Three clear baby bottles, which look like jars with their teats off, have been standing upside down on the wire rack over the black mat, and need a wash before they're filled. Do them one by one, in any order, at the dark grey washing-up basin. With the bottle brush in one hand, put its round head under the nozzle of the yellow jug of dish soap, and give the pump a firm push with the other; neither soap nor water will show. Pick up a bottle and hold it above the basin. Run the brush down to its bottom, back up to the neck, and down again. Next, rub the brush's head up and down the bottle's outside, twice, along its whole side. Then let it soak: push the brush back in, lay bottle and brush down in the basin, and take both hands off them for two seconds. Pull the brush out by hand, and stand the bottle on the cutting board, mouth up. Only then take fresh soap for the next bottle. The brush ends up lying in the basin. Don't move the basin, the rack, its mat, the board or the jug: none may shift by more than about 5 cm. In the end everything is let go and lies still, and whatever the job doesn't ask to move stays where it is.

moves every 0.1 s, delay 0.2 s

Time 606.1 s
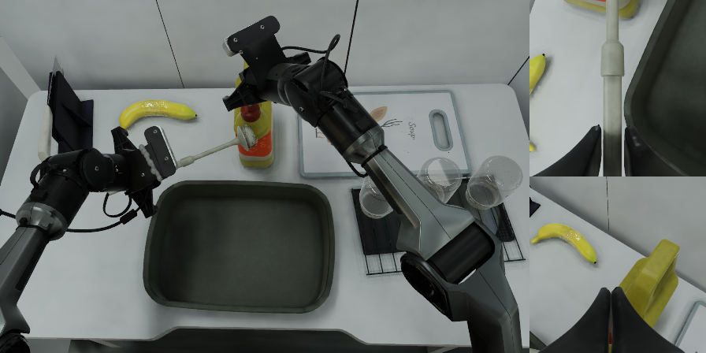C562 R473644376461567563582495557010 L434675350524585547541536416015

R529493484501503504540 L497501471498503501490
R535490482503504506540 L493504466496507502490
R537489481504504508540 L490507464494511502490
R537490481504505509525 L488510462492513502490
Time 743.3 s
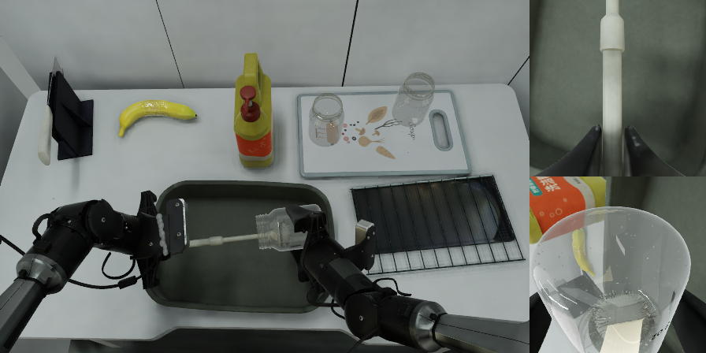C562 R504683328450556566511580441077 L448686320535592519514515402015

L533497509
L525496508
L508496506
L496495504
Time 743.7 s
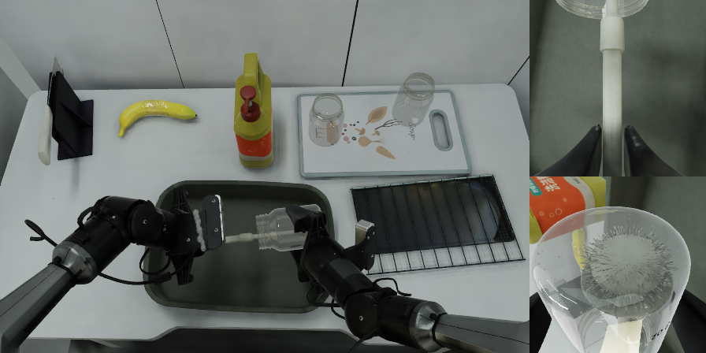C562 R504683328450556566511580441077 L459687322534592519514515402015

L481495501
L468495499
L460496494
L458497491
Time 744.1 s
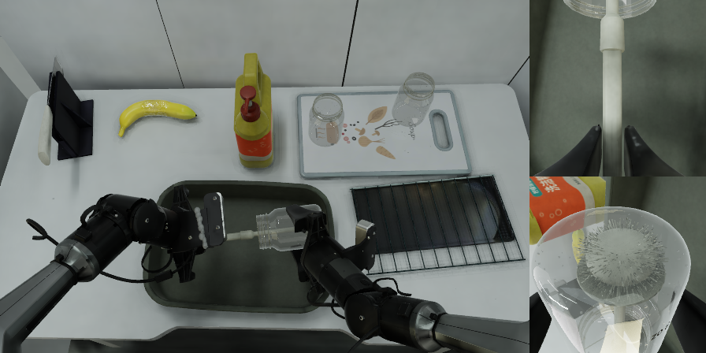C562 R504683328450556566511580441077 L455686323534592521516517403015

L458497489
L462497490
L472496492
L478497493
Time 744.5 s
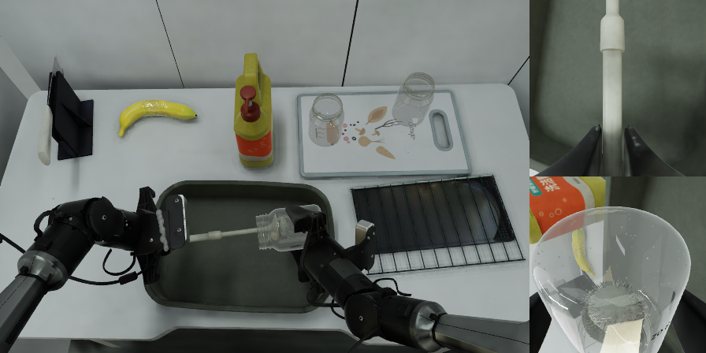C562 R504683328450556566511580441077 L441686322534592522515517403015

L481497494
L483497494
L486497494
L489497494
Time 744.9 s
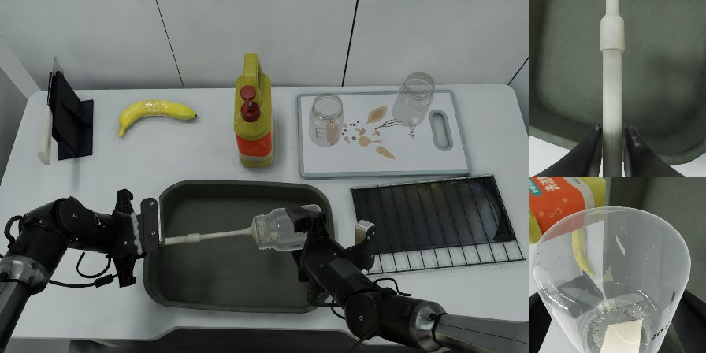C562 R504683328450556566511580441077 L433686321534592521515517403015

L492497495
L494497495
L494497494
L494497494
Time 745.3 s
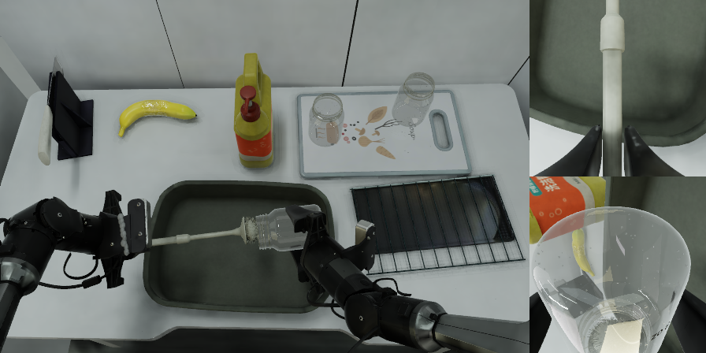C562 R504683328450556566511580441077 L429686321534592522515517403015

L494497494
L497498495
L499498496
L501498496
